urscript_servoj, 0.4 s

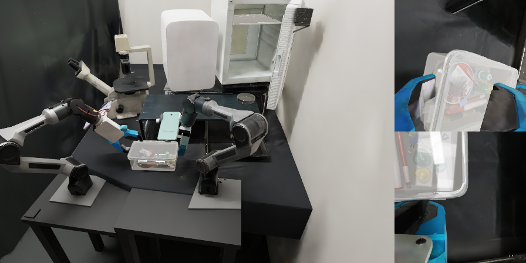R joints 47 49 -35 1 60 90, 135 -148 65, 27 24 -93, 96 -3 27, 9. L joints -32 48 -40 -19 56 90, 145 62 87, 33 -57 -75, 22 -73 65, 61. Camera -714 -240 786, 81 2 -58, 3 -100 1
servoj([0.8150, 0.8580, -0.6032, 0.0111, 1.0422, 1.5745]) # right
rq_move(239) # right
servoj([-0.5538, 0.8403, -0.7062, -0.3290, 0.9730, 1.5638]) # left
rq_move(140) # left

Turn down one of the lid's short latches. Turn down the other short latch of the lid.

servoj([0.8112, 0.8580, -0.6036, 0.0109, 1.0390, 1.5671]) # right
servoj([-0.5468, 0.8344, -0.7017, -0.3425, 0.9655, 1.5717]) # left
rq_move(141) # left
